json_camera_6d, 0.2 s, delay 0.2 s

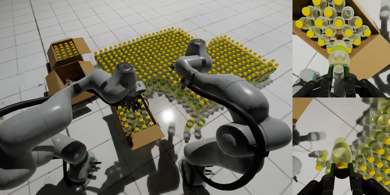R 256 -79 988, 0 59 81, 35 -75 55, 30. L -88 72 869, 0 58 82, 94 28 -20, 25. Camera 1104, 0 -59 -80
{"right": {"position": [0.256, -0.079, 0.988], "rotation": [-0.936, -0.287, 0.205, 0.352, -0.754, 0.554], "gripper": 0.030}, "left": {"position": [-0.088, 0.072, 0.869], "rotation": [0.349, -0.766, 0.540, 0.937, 0.285, -0.201], "gripper": 0.025}}

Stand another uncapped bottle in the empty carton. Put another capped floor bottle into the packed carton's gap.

{"right": {"position": [0.255, -0.079, 0.990], "rotation": [-0.936, -0.285, 0.207, 0.352, -0.752, 0.557], "gripper": 0.000}, "left": {"position": [-0.087, 0.064, 0.865], "rotation": [0.364, -0.751, 0.550, 0.931, 0.297, -0.211], "gripper": 0.000}}
